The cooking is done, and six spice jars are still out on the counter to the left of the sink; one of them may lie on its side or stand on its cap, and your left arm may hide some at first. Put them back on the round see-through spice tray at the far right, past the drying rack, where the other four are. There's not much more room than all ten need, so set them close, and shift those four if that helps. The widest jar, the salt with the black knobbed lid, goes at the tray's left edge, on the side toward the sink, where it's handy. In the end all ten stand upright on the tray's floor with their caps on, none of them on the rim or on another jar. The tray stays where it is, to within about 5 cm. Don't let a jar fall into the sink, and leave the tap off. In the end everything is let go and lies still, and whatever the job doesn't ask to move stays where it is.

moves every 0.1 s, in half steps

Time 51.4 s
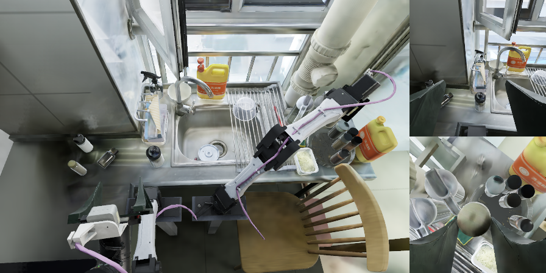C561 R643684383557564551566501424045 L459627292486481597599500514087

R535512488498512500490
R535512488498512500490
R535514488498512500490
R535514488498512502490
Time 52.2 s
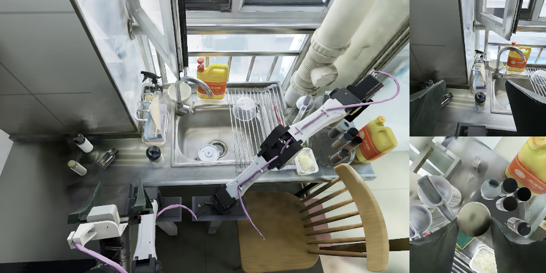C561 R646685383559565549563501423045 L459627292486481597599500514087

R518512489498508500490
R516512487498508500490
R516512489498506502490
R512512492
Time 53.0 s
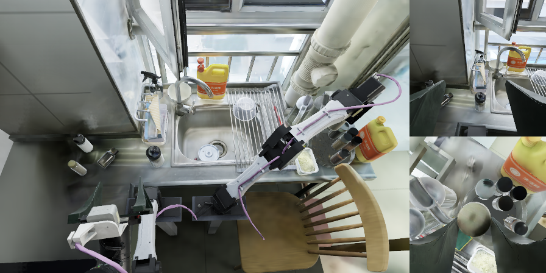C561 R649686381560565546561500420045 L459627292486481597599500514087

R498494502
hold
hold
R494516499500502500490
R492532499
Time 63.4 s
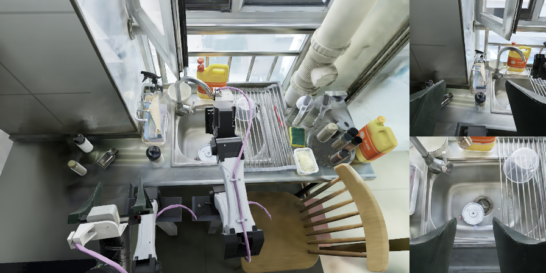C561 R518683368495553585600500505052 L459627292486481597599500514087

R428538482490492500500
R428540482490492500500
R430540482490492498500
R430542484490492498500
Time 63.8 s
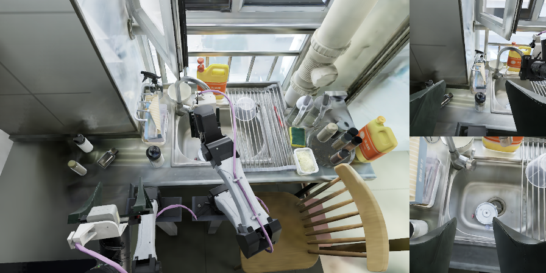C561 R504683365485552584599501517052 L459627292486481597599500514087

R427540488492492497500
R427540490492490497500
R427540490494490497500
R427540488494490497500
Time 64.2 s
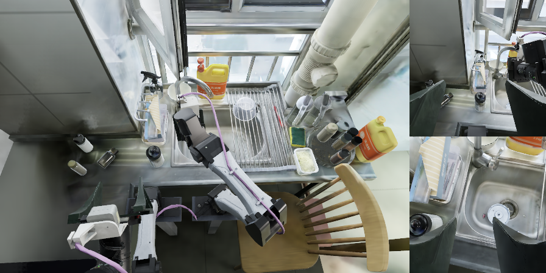C561 R489685363476552582596501527052 L459627292486481597599500514087

R425540485494488497500
R425542485495488495500
R423540487495486495500
R423538487497486495500
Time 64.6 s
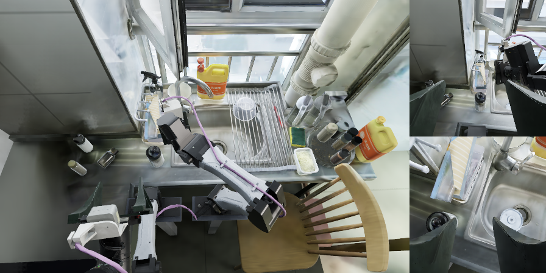C561 R475688361467552579593501538052 L459627292486481597599500514087

R423534487497486495500
R421530487497484495500
R419524488499484496500
R415514490500484498500
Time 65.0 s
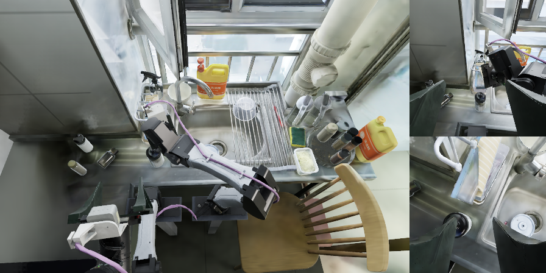C561 R462692359460553574588500547052 L459627292486481597599500514087

R412508491502484500500
R414508492502484498500
R414512494500482498500
R410512495501482496500
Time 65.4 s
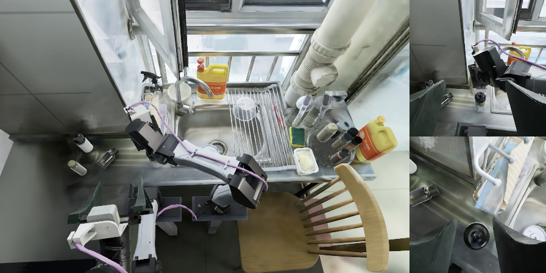C561 R448692358453552571584501555052 L459627292486481597599500514087

R410512493501480496500
R406512492500478498500
R404512492500476498500
R404512492500476498500
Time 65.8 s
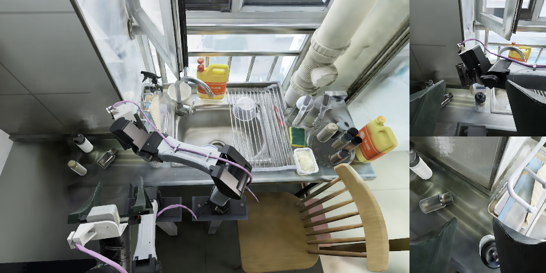C561 R433692359446550568579500562052 L459627292486481597599500514087

R402514492499476496500
R402514494499476496500
R401514496498478498500
R403516496500478498500
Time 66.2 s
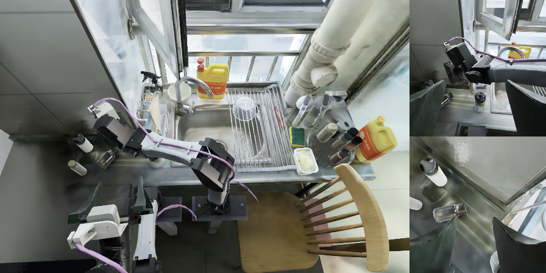C561 R419692360441550563573500568052 L459627292486481597599500514087

R401520496500478498500
R401522496498478498500
R401530496498478498500
R404536494498478498500
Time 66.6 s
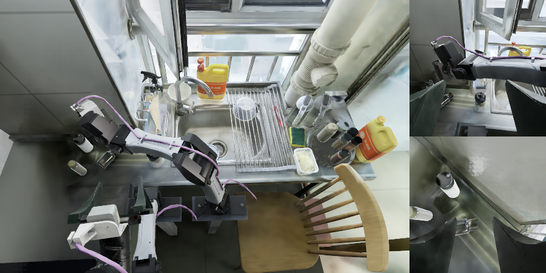C561 R404693362435549559567500574052 L459627292486481597599500514087

R406540492498478498500
R406548492499480496500
R408554493498480498500
R414556492498482498500
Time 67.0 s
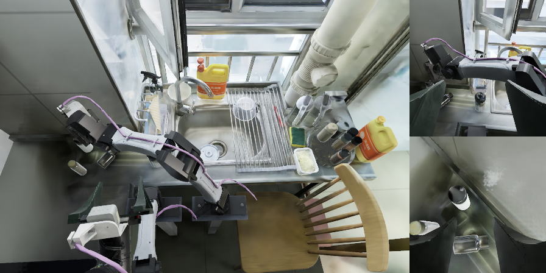C561 R390698363431548555562500578052 L459627292486481597599500514087

R439550488499484496500
R447546487499486496500
R451542488498488498500
R453542490498488500500
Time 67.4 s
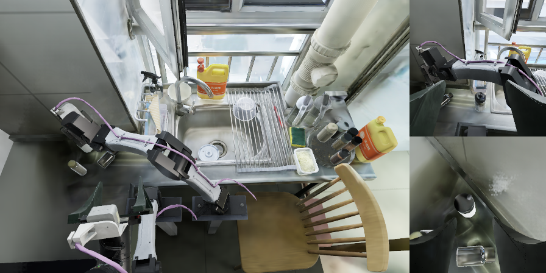C561 R383701364429547552559500581052 L459627292486481597599500514087

R460548487498490498500
R464546486499490496500
R468542486499490496500
R470538485499490496500
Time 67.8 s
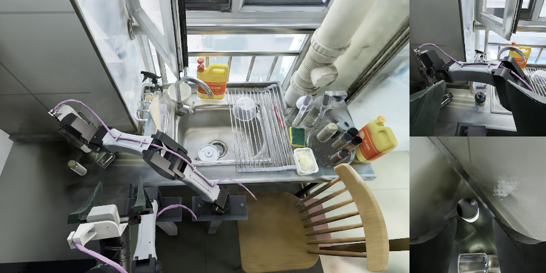C561 R380704364428547551558500582052 L459627292486481597599500514087

R472538487497492495500
R472538487497492495500
R472540485497492495500
R480542485497492495500
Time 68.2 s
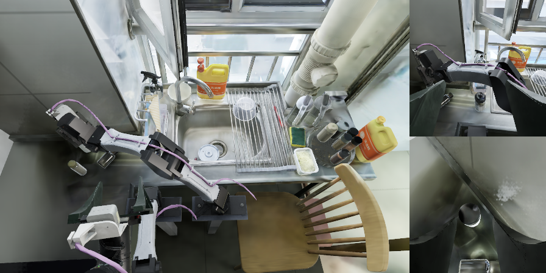C561 R377705365427546551557500582052 L459627292486481597599500514087

R485542483497492493500
R489538484497492493500
R489536484497492495500
R489536484497492495500
R489536484497494493500
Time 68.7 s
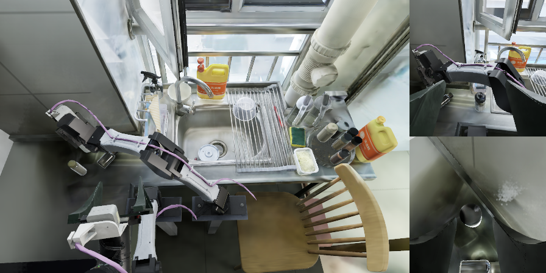C561 R376706365427546550556500583052 L459627292486481597599500514087

R490536486497494493500
R494524489499496496500
R499506496
R500494500
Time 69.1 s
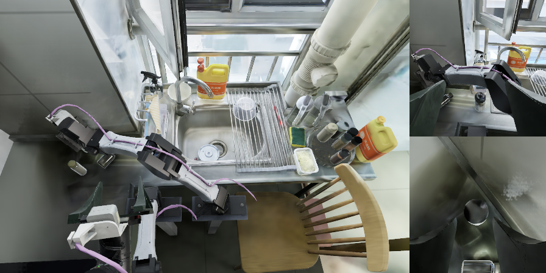C561 R375710363427549547554499584052 L459627292486481597599500514087

R502494502
R502494502
R502494502
R502494502
R502494502
R500494500
R500494500
R500494502
R495510505500500502519
R490522509500500502519
R490526509500500500511
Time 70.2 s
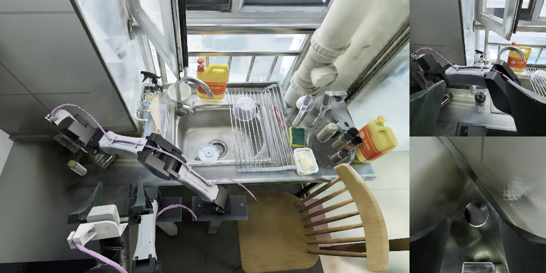C561 R374710363426548548554500584070 L459627292486481597599500514087

R490540511
R490546512
R490542512
R490538511
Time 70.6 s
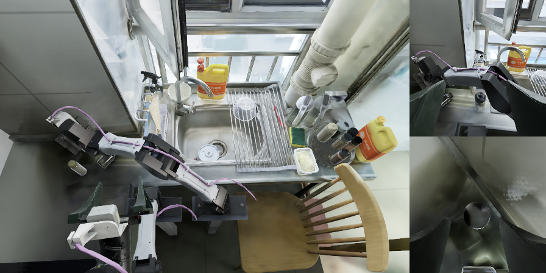C561 R373714363427549547554499584070 L459627292486481597599500514087

R490532511
R490530512
R492532513
R492532511
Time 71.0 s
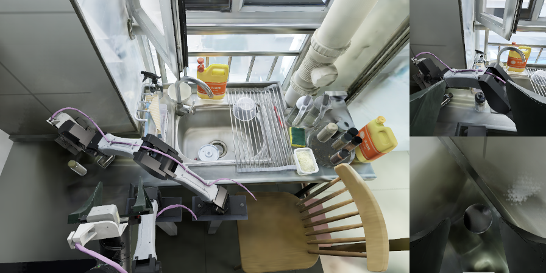C561 R372717364426548548554499584070 L459627292486481597599500514087

R494526509
R497520508
R497516508
R499516508
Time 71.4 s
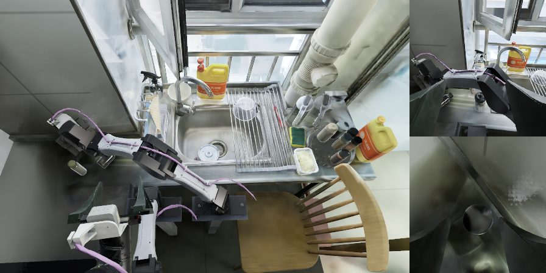C561 R371718364426548548554499584070 L459627292486481597599500514087

R499516508
R501516508
R501514506
R501506506
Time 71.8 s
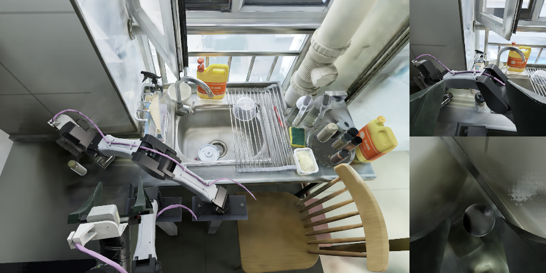C561 R371720364427549547554499584070 L459627292486481597599500514087

R501498506
R503496507
R503496507
R501498504
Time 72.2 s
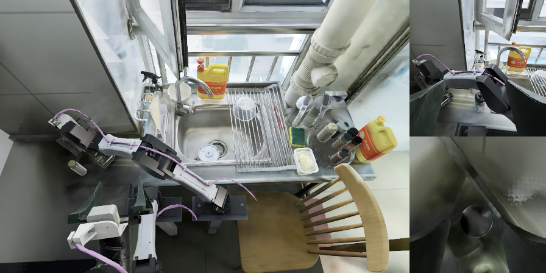C561 R371720365427549547554499584070 L459627292486481597599500514087

hold
hold
hold
R500498498500500500460
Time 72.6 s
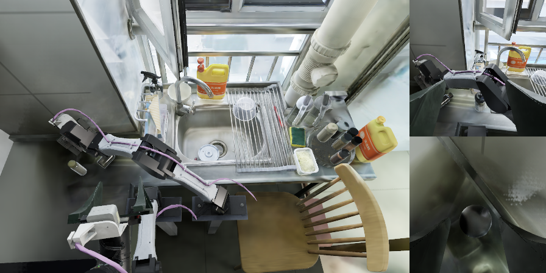C561 R371720365427549548554499584062 L459627292486481597599500514087

R500498498500500500460
R500498498500500500460
R500498498500500500460
R500498498500500500460
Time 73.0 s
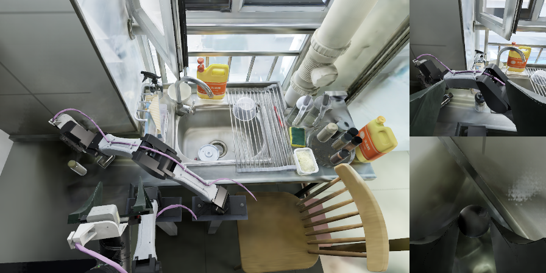C561 R371720365426549547554499584043 L459627292486481597599500514087

R500498498500500500460
R494478501501500504490
R489458502503500509490
R489438502503500509490
R494426501503500509490
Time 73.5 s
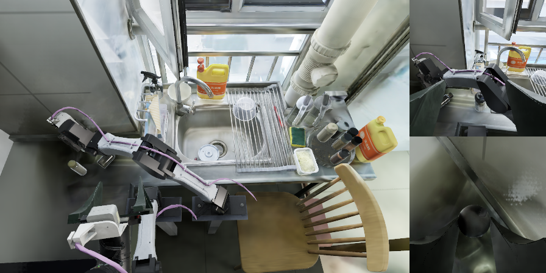C561 R370717365426548547554500584043 L459627292486481597599500514087

R503422496501500506490
R512418492
R518408487499500504490
R525390482501500504490
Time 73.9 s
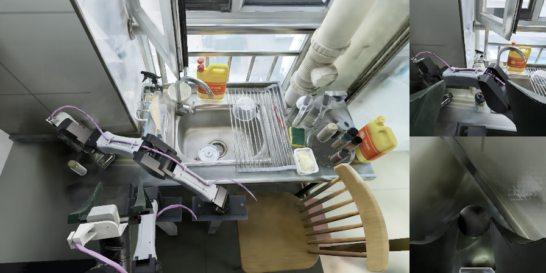C561 R374718364430555546554498584043 L459627292486481597599500514087

R514382486504500511490
R501380492507500519490
R497398495507500519490
R499418494506500515490
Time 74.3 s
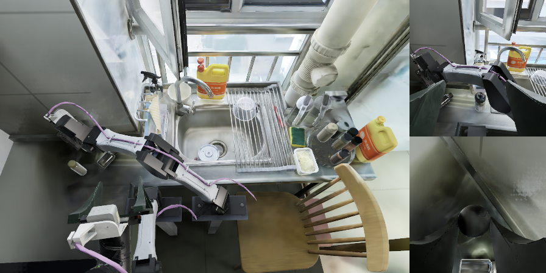C561 R375712364430554546554498584043 L459627292486481597599500514087

R499428494504500513490
R499428496504500513490
R499432496504500513490
R500446498502502511490
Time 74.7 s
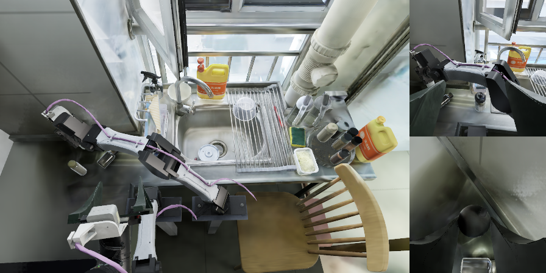C561 R375705364427550547554499584043 L459627292486481597599500514087

R498470498
R498496500
R500514498
R500518498
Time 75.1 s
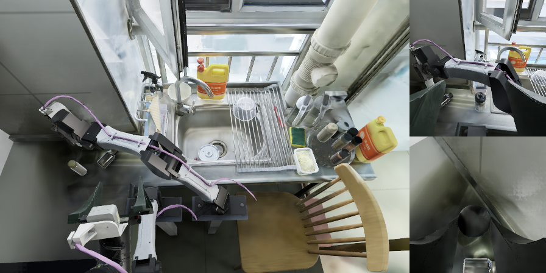C561 R374700364426548547554500584043 L459627292486481597599500514087

R500518498
R500518498
R500516500
R500516500
R500516500
R500516498
R500516498
R517510497501502496490
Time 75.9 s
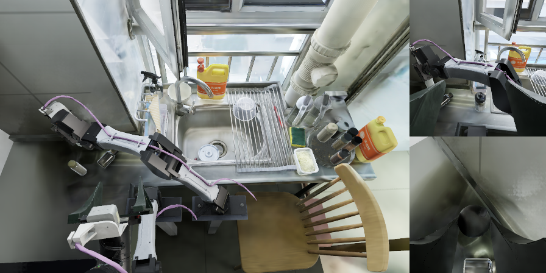C561 R374701364426548548555500584043 L459627292486481597599500514087

R533506495501504496490
R560496494499508496490
R574464492502512502490
R584430494504516511490
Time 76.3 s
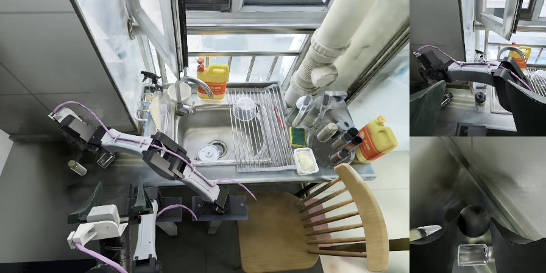C561 R383706362431553549557498582043 L459627292486481597599500514087

R588420495504518513490
R586432496505518509490
R588452497503518507490
R590466497501518504490
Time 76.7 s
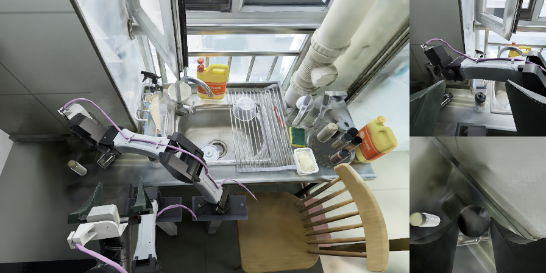C561 R397696360434550556564499577043 L459627292486481597599500514087

R590470497502516502490
R589464499501518504490
R593462500501518504490
R593466500502520502490
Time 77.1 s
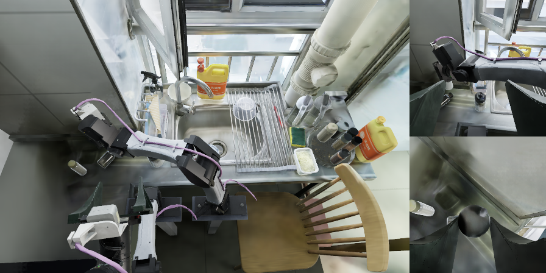C561 R409691358437549561569499572043 L459627292486481597599500514087

R595472500500520502490
R599478503500520500490
R597484504500520500490
R598484508502522500490
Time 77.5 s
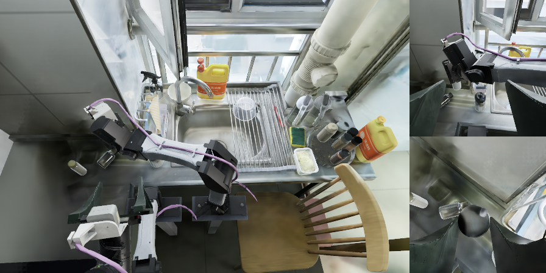C561 R423686355442549565574499567043 L459627292486481597599500514087

R602486511500524500490
R603490515500526500490
R603492517500526500490
R603496517500526500490
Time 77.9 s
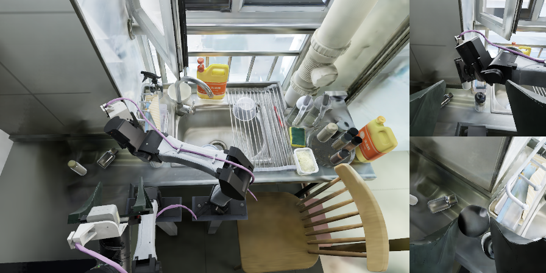C561 R437683355448548571581500559043 L459627292486481597599500514087

R603500517500526500490
R602502519500528500490
R602504519500528498490
R600506521500528498490
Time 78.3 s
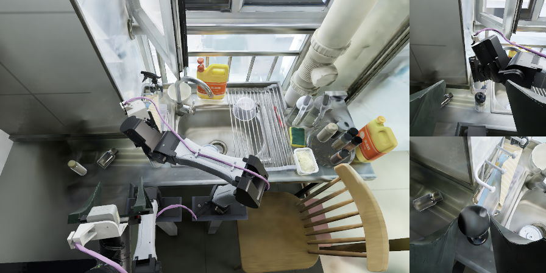C561 R452681356456548576587500550043 L459627292486481597599500514087

R600510521500528498490
R602514521500530498490
R600516521500528498490
R600518521500530498490
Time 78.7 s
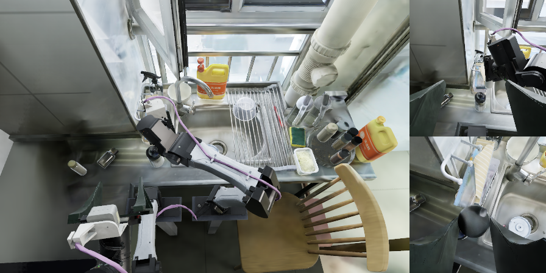C561 R466680358466547581592501538043 L459627292486481597599500514087

R602518521499530496490
R598520521499528496490
R598520521499528496490
R598522519499528496490
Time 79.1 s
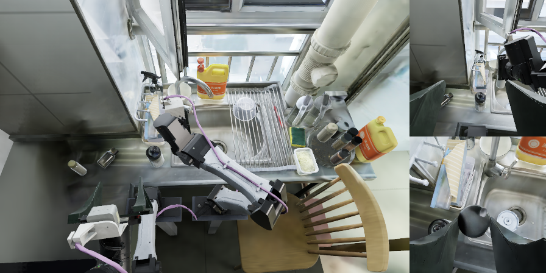C561 R481680361478546586597501524043 L459627292486481597599500514087

R594524518499526496490
R593524516497524495490
R593526514495522493490
R587528511495520493490
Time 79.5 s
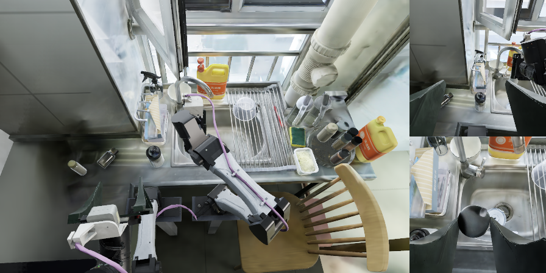C561 R497680364492545589600502508043 L459627292486481597599500514087

R584528508495518493490
R584528506493516493490
R582528506493516493490
R580526505491514494490
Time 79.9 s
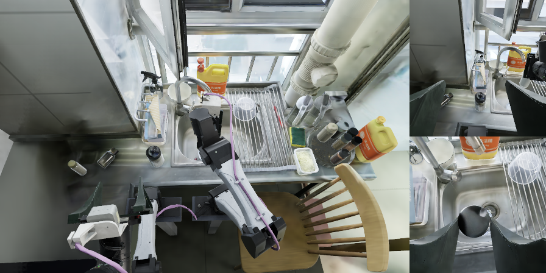C561 R512680366506545589600502493043 L459627292486481597599500514087

R580528505491514494490
R576526505491512494490
R575526502492510497490
R574524504492510497490
